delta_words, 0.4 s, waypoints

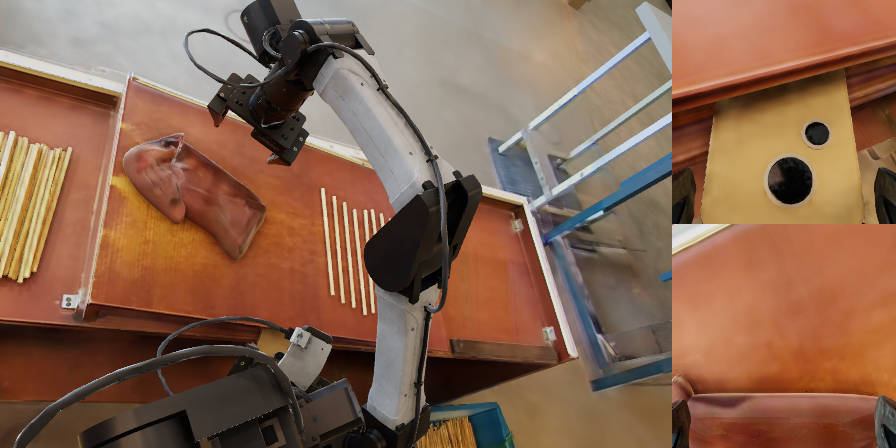R 152 578 525, -3 98 20, 94 10 -33, 92. L 276 712 236, 21 66 72, 96 -1 -27, 89. Camera 728, 39 75 54, 88 -47 0

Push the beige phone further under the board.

R right 0 tipaway 0 open 1 L left 16 up 18 near 42 tipaway 3 cw 11 tipleft 6 close 19
